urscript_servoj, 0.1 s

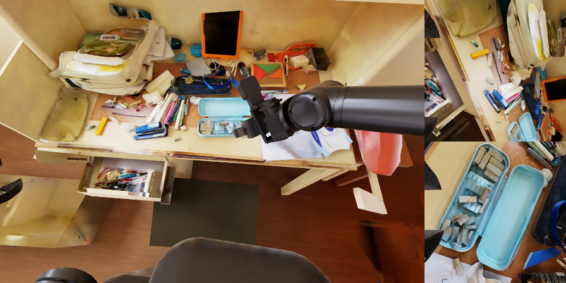R joints 54 -152 -45 -108 -142 26 -27, 478 -67 98, 34 21 -92, 53 -85 0, 51. L joints 26 34 73 -122 4 50 -97, 262 539 201, 69 -43 -59, -50 -86 4, 94. Camera 148 19 714, 41 3 -91, 7 -100 0
servoj([0.9389, -2.6485, -0.7806, -1.8906, -2.4782, 0.4587, -0.4684]) # right
rq_move(117) # right
servoj([0.4551, 0.5994, 1.2801, -2.1303, 0.0760, 0.8770, -1.6964]) # left
rq_move(0) # left

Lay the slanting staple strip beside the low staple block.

servoj([1.0435, -2.8465, -0.8055, -1.6390, -2.5257, 0.5279, -0.4075]) # right
rq_move(119) # right
